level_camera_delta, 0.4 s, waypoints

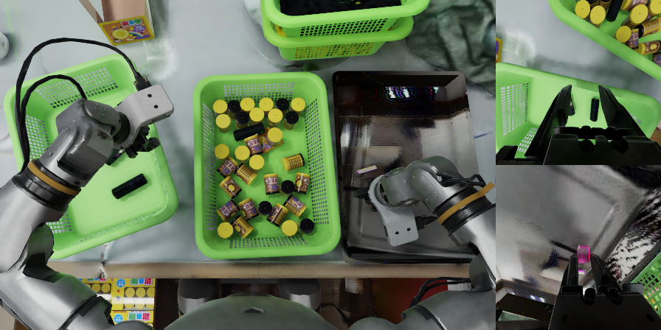R 258 673 79, 11 99 5, -96 11 -27, 18. L -170 586 182, 23 95 21, 53 6 -85, 39. Camera 708, 1 98 21, 100 -1 0

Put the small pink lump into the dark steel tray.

R505512497499500497498 L568500504504514505494
